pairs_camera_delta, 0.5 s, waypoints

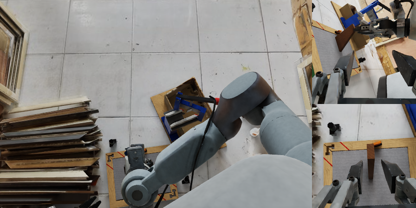R -60 196 1076, -6 -6 100, 99 -13 5, 31. L -189 304 972, 72 -58 37, 42 -5 -91, 59. Camera 1190, 0 -37 -93

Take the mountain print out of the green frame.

R: position x=-1 y=+0 z=+18 rotation rx=-0.1 ry=+0.1 rz=+0.2 grip=-1 | L: position x=+0 y=+0 z=+0 rotation rx=+0.0 ry=+0.0 rz=+0.1 grip=+1
